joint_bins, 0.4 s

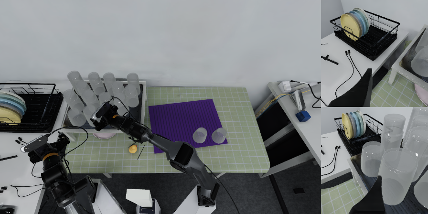R joints 62 120 -110 -11 17 9, 316 250 292, 44 80 -41, 87 -49 -1, 76. L joints 35 28 -43 4 46 -8, 154 414 341, 70 55 -46, 62 -79 0, 91. Camera -114 -50 1084, 52 -1 -86, 2 -100 2

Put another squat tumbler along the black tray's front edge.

112 56 229 149 106 105 245 128 128 128 128 128 128 232
